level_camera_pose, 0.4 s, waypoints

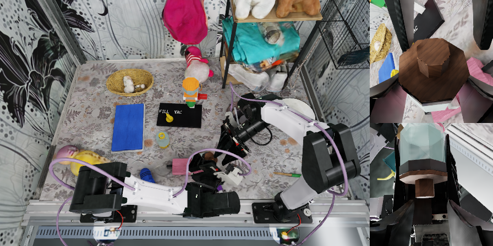R 96 696 269, -77 51 -38, 63 71 -31, 41. L 39 735 275, 19 23 96, 60 74 -30, 57. Camera 852, -3 86 50, 100 3 0
R524674317423551462563571469041 L510684319519523596560574470057

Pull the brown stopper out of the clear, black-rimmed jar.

R519676317421552466561573470040 L510684319519523596560574470015
